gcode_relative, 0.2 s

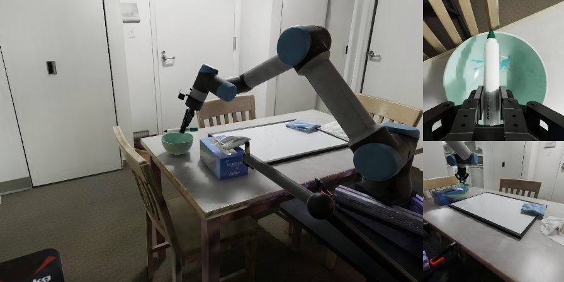R 701 447 121, 17 38 -91, 90 -43 -1, 17. Camera -557 976 596, 82 -44 -37, -47 -88 0

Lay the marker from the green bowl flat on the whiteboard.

G91 G1 X-0.6 Y-0.6 Z1.9 A0.7 B-0.6 C0.0 S0.4
